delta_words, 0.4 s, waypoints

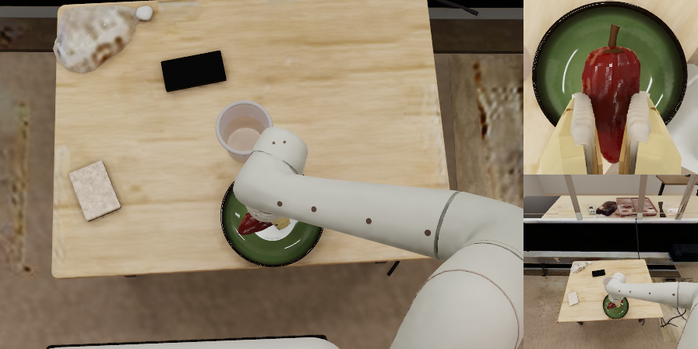R 19 1266 259, 0 100 0, 52 0 -86, 46. Camera 1355, 0 97 25, 100 0 0

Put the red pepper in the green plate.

R right 1 down 18 near 1 tipaway 0 close 41
